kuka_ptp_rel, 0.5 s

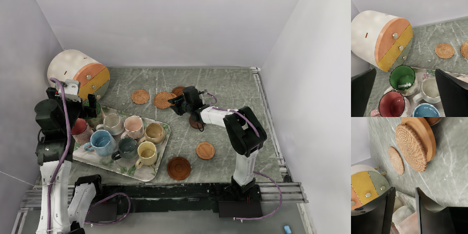R joints 31 110 62 11 2 87, 428 -22 86, 72 37 -59, -49 -35 -80, 30. L joints 8 41 53 -21 11 12, 283 320 332, 99 -6 -15, -8 -98 -16, 92. Camera -177 5 958, 51 -4 -86, -2 -100 4

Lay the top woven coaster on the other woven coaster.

R: PTP_REL {A1 1.61, A2 2.92, A3 -0.12, A4 3.54, A5 2.64, A6 3.56}
